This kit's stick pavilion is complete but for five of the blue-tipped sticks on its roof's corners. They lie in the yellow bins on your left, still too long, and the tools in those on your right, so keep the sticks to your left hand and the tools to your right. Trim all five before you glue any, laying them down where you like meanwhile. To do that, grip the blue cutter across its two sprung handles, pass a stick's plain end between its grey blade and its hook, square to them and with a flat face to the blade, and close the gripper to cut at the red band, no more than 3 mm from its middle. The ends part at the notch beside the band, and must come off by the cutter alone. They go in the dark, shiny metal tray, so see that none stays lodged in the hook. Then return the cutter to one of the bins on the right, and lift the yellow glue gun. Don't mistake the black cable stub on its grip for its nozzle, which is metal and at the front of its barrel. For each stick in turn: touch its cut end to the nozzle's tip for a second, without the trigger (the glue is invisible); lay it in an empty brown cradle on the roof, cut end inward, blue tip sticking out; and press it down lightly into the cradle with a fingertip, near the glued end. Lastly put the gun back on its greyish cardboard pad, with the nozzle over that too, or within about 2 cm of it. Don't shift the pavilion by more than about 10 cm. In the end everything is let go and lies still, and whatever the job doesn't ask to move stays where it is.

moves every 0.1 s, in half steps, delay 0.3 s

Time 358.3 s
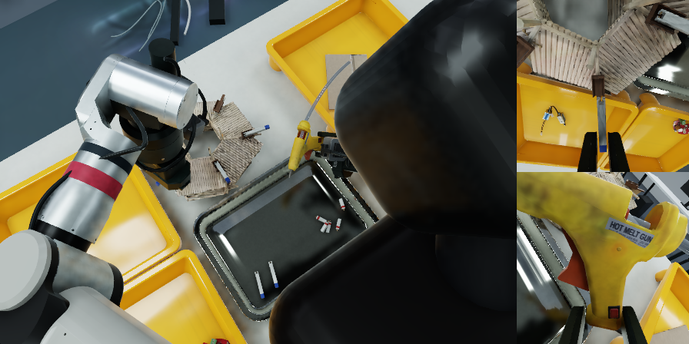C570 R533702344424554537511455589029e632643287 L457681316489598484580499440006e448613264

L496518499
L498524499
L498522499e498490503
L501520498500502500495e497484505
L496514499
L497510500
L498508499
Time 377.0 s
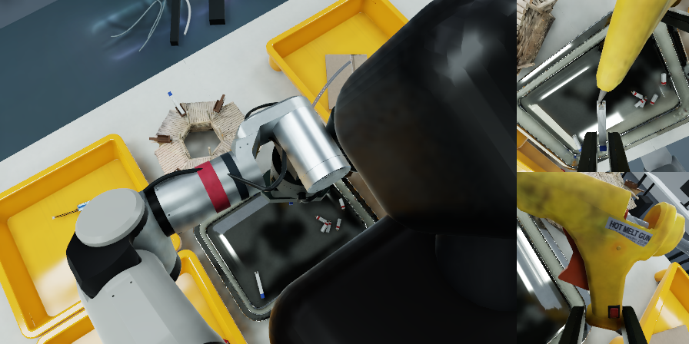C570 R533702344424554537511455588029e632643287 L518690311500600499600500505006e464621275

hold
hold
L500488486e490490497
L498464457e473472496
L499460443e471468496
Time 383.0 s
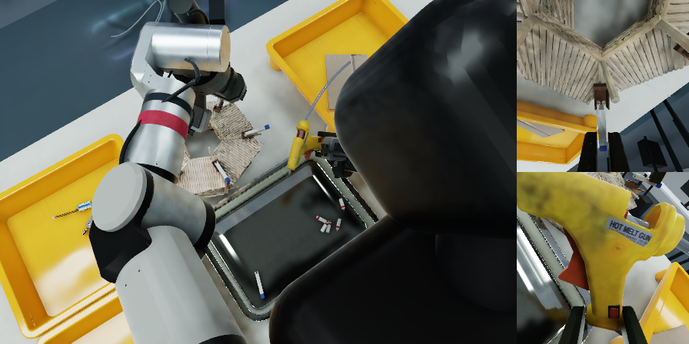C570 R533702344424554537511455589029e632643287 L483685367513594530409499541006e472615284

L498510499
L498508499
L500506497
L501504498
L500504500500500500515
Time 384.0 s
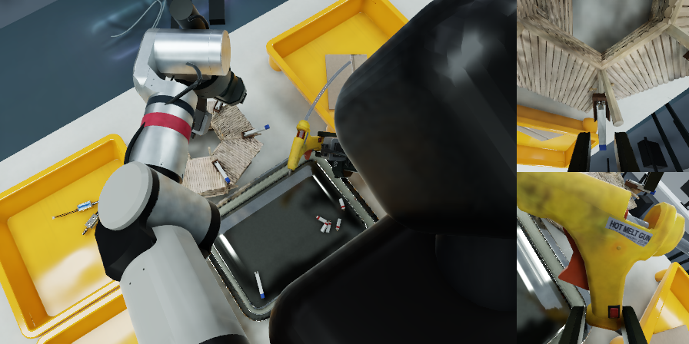C570 R533702344424554537511455589029e632643287 L483688367513594530409499542019e474616284

hold
L500490500
L500478500
L502474501
L500484503e490486503
L500494503e495488504
L496498502
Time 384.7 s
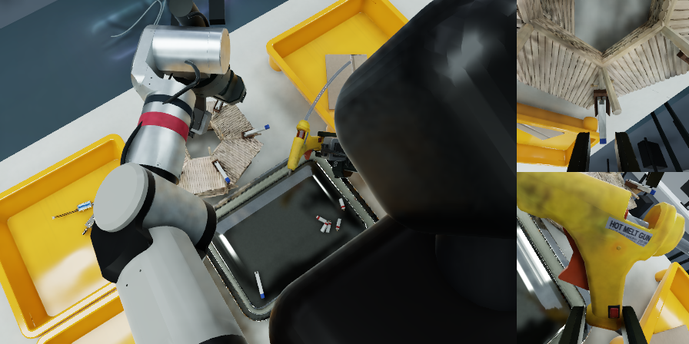C570 R533702344424554537511455589029e632643287 L483685367513595529409500541019e472616284

L500498503
L500496503
L500496503
hold
hold
hold
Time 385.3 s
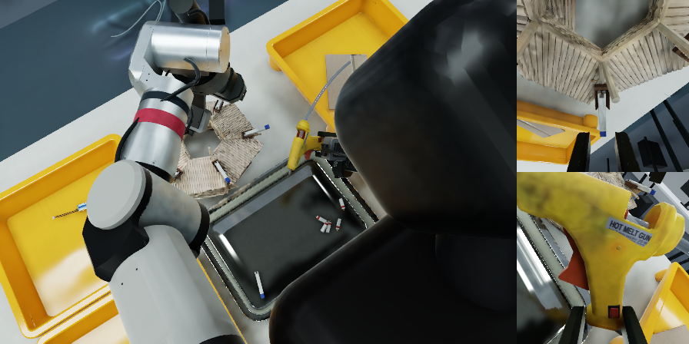C570 R533702344424554537511455589029e632643287 L483684367513595530409500541019e471614284

hold
L484506491496500502500e502500501
L458518473489500505500e498506496
L453522467487498505500e496508495
L475514480492498501500e500506497
L496504495
L504502498
L502502497
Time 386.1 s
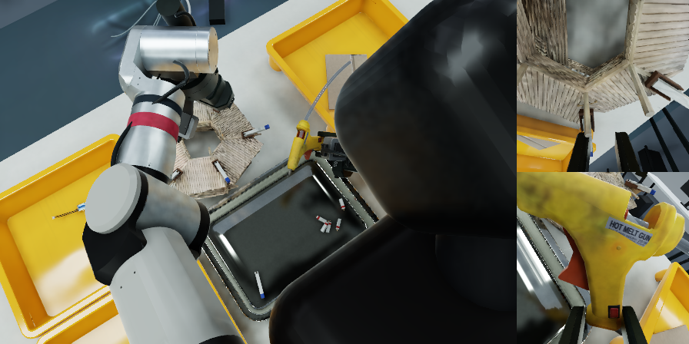C570 R533702344424554537511455589029e632643287 L476687363510597524409499541019e471615283

hold
hold
L500504500
L500506500
L502504501
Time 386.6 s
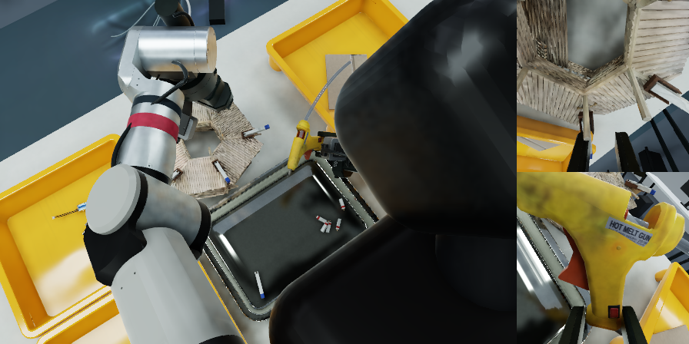C570 R533702344424554537511455589029e632643287 L476687362510597524409500542019e471615283

L500504503
L500506503
L502504504
L503502502
L503502502
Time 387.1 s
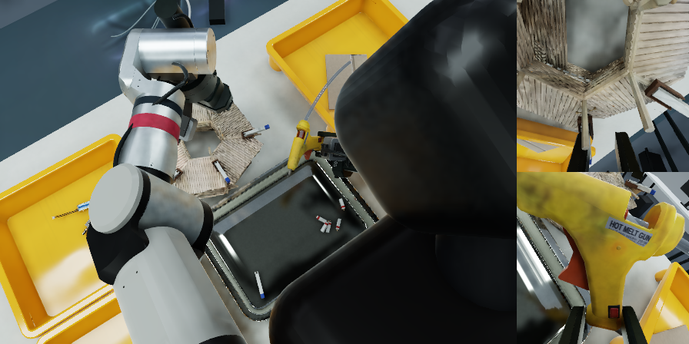C570 R533702344424554537511455589029e632643287 L476688362510597523409500541019e472615284

L503504502
L502504501
hold
hold
hold
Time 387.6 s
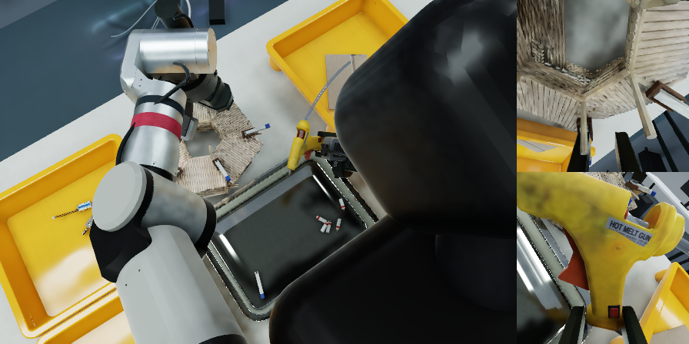C570 R533702344424554537511455589029e632643287 L476689363510597524409500541020e472615284

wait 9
L501502498
hold
L501500498
hold
L498498499
L498498499
L501488498
L501476498
L499482502
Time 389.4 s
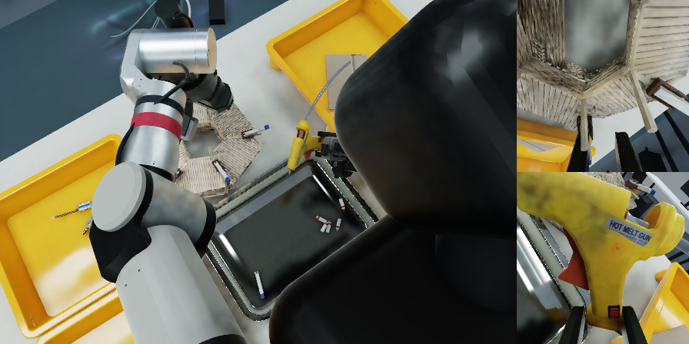C570 R533702344424554537511455589029e632643287 L476688363510597523409500541020e472615284

L499492502
hold
hold
hold
hold
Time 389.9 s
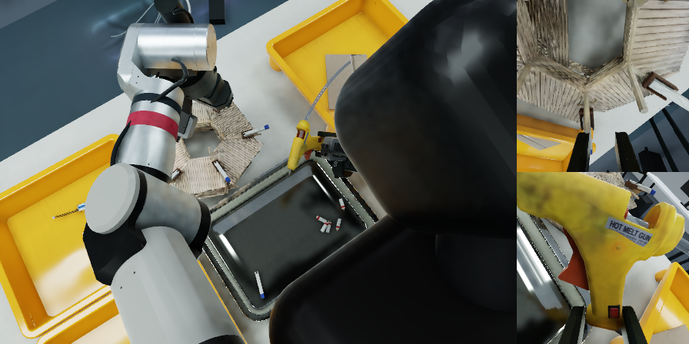C570 R533702344424554537511455589029e632643287 L476686363510597523409500541020e471614284

L502498501502504501500e498500499
L509492501504514505500e497500498
L519488501505530511500e492498497
L530482496506544516500e491494499
L539478493506556519500e488494496
L549480483505568521500e486492495
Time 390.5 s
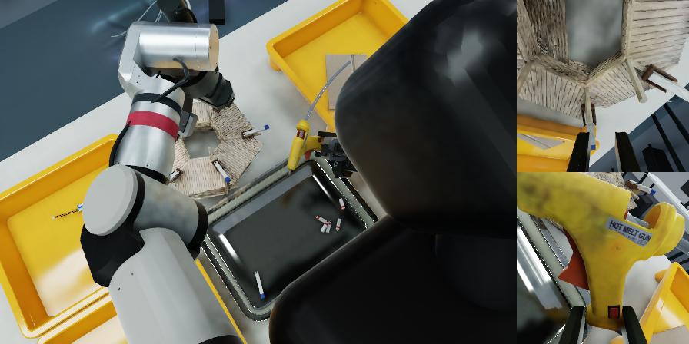C570 R533702344424554537511455589029e632643287 L478684363510597524412497548020e470614283

L555486470503576524500e483492493
L558492456502582526500e480490491
L561500438499586526500e476490488
L558508421497588525500e476490488
L556514407494590523500e476490488
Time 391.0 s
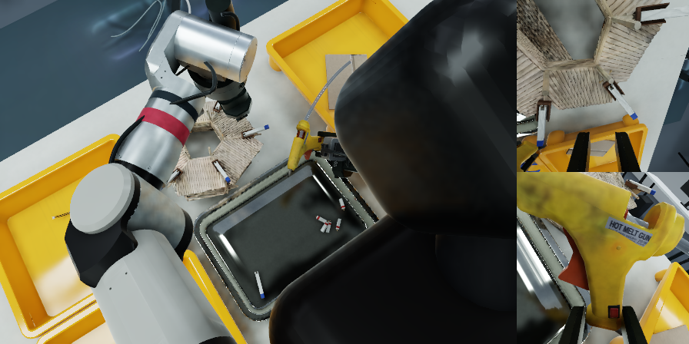C570 R533702344424554537511455589029e632643287 L490680358506597523456482588020e466613282

L547520396489588522500e479490488
L539522390486584520500e481490489
L529522386486578517500e481492489
L520518389486570512500e481492489
L513516399486560510500e484492488
